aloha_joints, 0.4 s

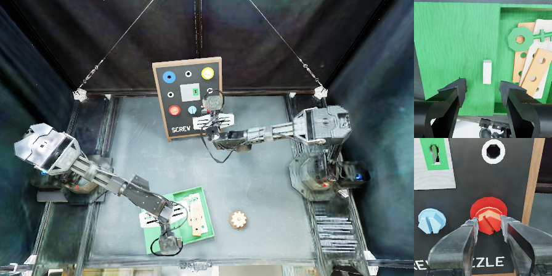R joints -7 17 13 -72 66 115, 239 -41 163, 89 11 -44, 11 -99 -2, 23. L joints -25 12 8 0 70 49, -160 111 102, 1 2 -100, 25 -97 -1, 36. Camera -286 -20 962, 44 -1 -90, -1 -100 0
[-0.438, 0.215, 0.145, 0.002, 1.228, 0.859, 0.61, -0.128, 0.295, 0.222, -1.264, 1.159, 2.001, 0.39]

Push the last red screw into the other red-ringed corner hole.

[-0.438, 0.215, 0.145, 0.002, 1.228, 0.859, 0.61, -0.163, 0.296, 0.229, -1.285, 1.130, 2.010, 0.00]
